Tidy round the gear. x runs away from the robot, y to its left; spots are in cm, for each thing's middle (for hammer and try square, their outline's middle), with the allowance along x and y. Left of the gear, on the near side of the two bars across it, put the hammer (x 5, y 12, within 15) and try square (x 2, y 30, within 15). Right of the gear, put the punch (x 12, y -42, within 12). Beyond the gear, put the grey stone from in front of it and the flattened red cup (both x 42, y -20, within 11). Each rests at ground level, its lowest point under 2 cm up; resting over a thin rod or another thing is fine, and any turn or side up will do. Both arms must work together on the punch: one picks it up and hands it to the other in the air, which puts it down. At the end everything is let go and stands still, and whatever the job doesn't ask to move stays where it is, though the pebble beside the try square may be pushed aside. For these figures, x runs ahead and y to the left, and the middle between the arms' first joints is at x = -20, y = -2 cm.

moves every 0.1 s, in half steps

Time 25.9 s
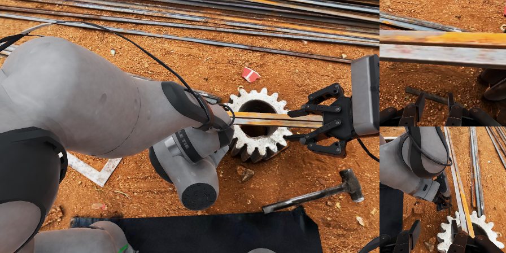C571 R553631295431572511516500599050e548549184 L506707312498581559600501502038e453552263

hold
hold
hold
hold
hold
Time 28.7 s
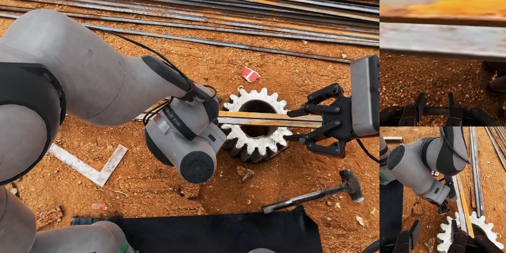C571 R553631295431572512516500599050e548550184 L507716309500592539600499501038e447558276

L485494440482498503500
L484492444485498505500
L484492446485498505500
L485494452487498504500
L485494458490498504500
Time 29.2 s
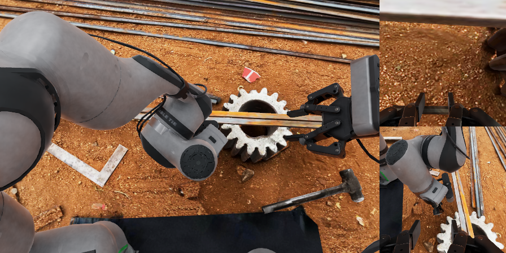C571 R553631295431572512516500599050e548550184 L507716302500596529600499501038e447557274

L484494468495498505500
L483494474
L484478480
L485462484
L481448487499508504500
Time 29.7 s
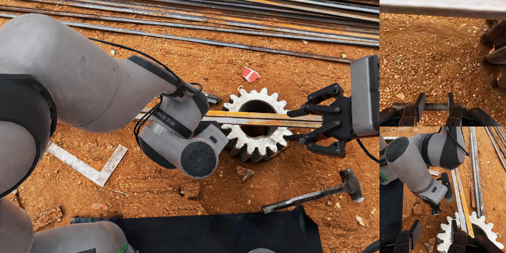C571 R553631295431572512516500599050e548550184 L508714299501597525600499501038e447555271

L476438492501516506500
L468450493502536510500
L460466491500554514500
L457484485501570516500
L458496479497578515500
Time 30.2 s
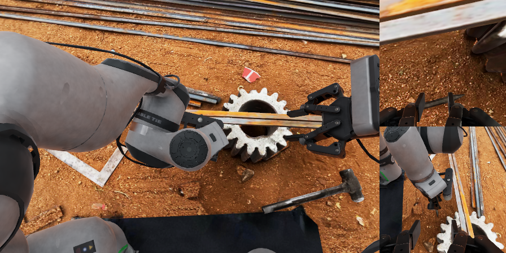C571 R553631295431572512516500599050e548550184 L506707300505597523595502470038e447550259

L463502476496582513500
L467504475494586511500
L469504475495586509500
L471504475497588509500
L473506472497586507500
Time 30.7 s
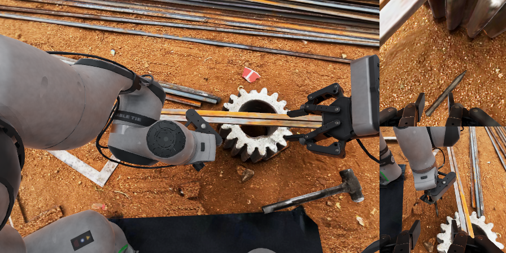C571 R553631295431572512516500599050e548550184 L502706299512598517563505423038e444549259

L475508472499584504500
L479508471498578502500e475502506
L482510469496572501500e464506514
L487510470496562501500
L489510470496554499500
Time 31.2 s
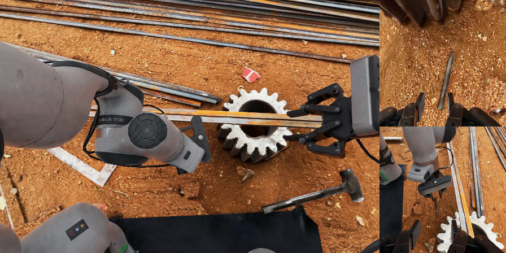C571 R553631295431572511516500599050e548550184 L498706298517598511519508402038e438550260

L493508471496542499500
L497508472496532499500
L499508472496518501500
L499508474494510501500
L498508476496504503500e487504506
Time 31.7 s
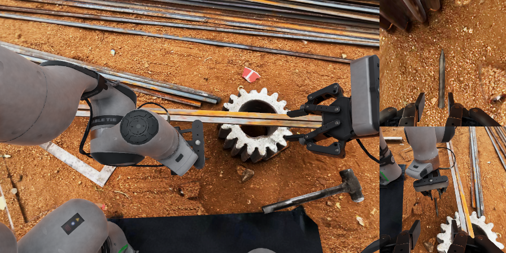C571 R553631295431572511516500599050e548550184 L498706297521597508503508400038e433551262

L496508478
L494510479495500505500
L495510481495498505500
L495510481495498505500
L495510481497498505500
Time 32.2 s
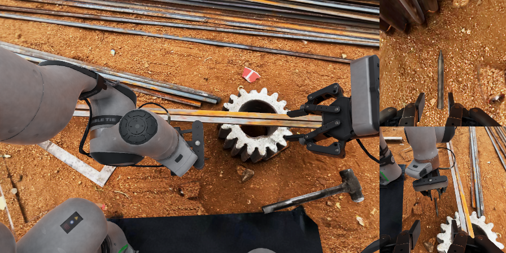C571 R553631295431572511516500599050e548550184 L498706297522597508502508400038e432551263

L493510481497498505500
L493510483497498507500
L493510483497498505500
L493510483497498505500
L493510483497498505500
L493510483497498505500
L493510483497496505500
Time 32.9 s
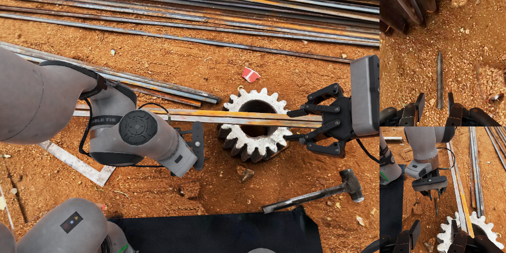C571 R553631295431572511516500599050e548550184 L498706296522597508501508400038e432551263

L493510485497496505500
L493508485497496505500
L495508485497496505500
L495508485497496505500
L495508485497496505500
L495508485497496505500
L495508485497496505500
L498506486497498505500
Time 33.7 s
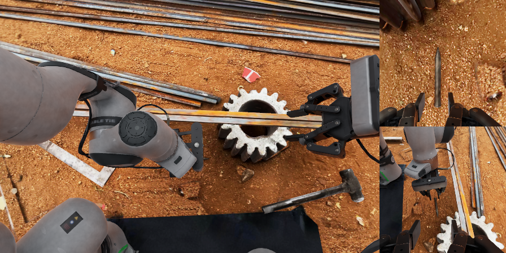C571 R553631295431572512516500599050e548550184 L497707295521598507501507400038e432551263

L501504492
L503502495
hold
hold
hold
L501506504
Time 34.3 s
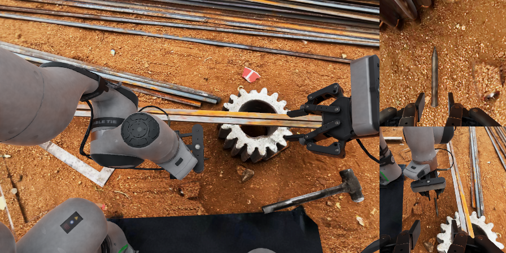C571 R553631295431572512516500599050e548550184 L497708294520598507501506400038e432551263

L501510506496498503500
L502512510
L504514513496500501500
L505516515496500501500e469526542
L505516515e469526542
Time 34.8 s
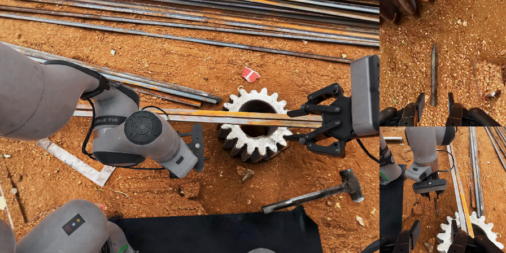C571 R553631295431572512516500599050e548550184 L496710294517598505502504400038e430553267

L507518515496502499500
L508520513
L508518513496502499500
L508520511
L508520511
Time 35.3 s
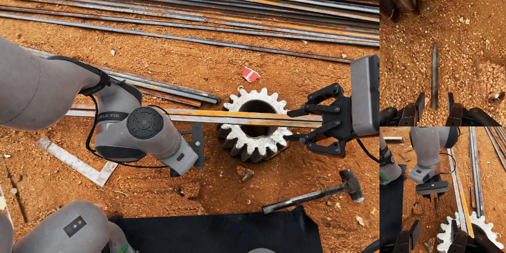C571 R553631295431572512516500599050e548550184 L496713295517598502502501400038e426557272

L508520511
L506518511500502500500
L500500500
L500500500
hold
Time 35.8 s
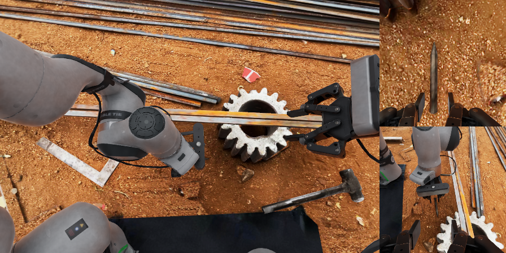C571 R553631295431572512516500599050e548550184 L497715295518598501502500400038e425559275

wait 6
L497502505
L497504507502504502500
L497508509
L500510512
L500512514
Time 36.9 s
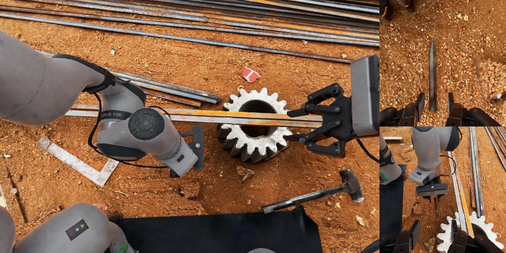C571 R553631295431572512516500599050e548550184 L496715295517599501500501400038e425559276

L504512513
L506512511
L507514507
L507516507496498499500
L507518505
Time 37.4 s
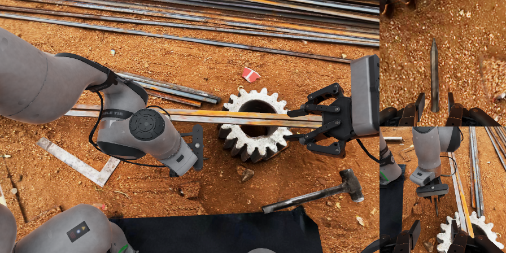C571 R553631295431572512516500599050e548549184 L496716296516599502499502400038e426560277

L507518507
L507518505
L507520505
L500500500500500500500
hold
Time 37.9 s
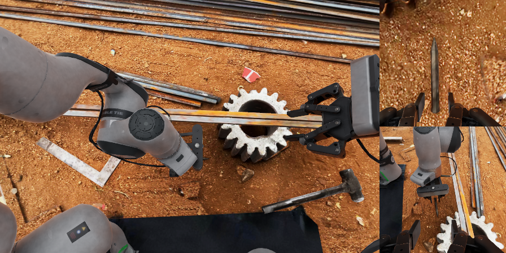C571 R553631295431572512516500599050e548549184 L496717296517599502499502400039e425560277

L500498500
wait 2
L500496500496498499500
L500496500496498499462
L498496498498500500462
L495498497498500500465
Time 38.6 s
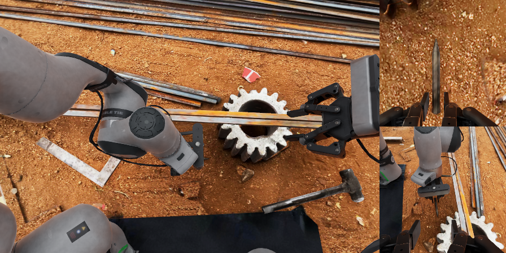C571 R553631295431572512516500599050e548549184 L496717296517599501501501400021e425560277

L495498497498502500475
L495498497498500500484
L495498497498502500490
L495498497498502500490
L496498499500502500490
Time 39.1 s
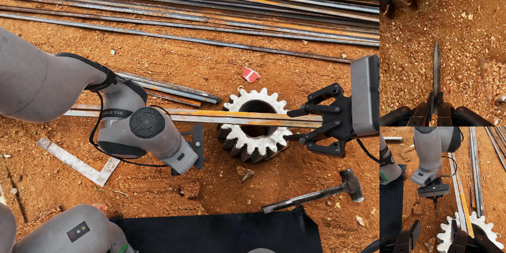C571 R553631295431572512516500599050e548549184 L496717296517599501501501400011e425560277

L494498499
L494498499
L494498499
L494498499
L497486496500504500490
L499474496500506500490
L501464496500508500490
L497458496500508502490
